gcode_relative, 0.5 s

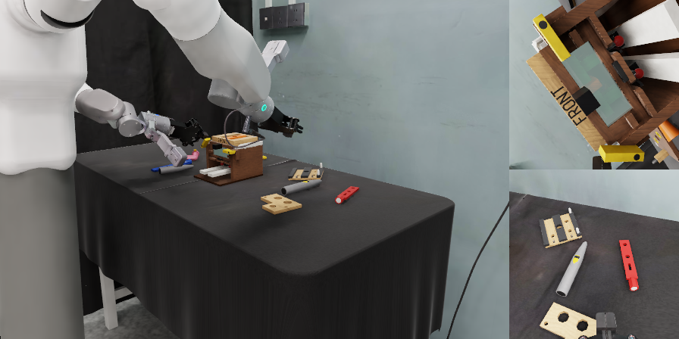R 427 -313 199, 83 30 -47, 34 -94 0, 0. L 477 107 126, 96 -1 -29, -25 51 -82, 0. Camera -209 -975 360, 61 75 -26, 77 -63 -1

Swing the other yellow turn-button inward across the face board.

T2 G91 G1 X0.2 Y-11.5 Z-7.8 A-0.1 B0.2 C0.2 S0.0
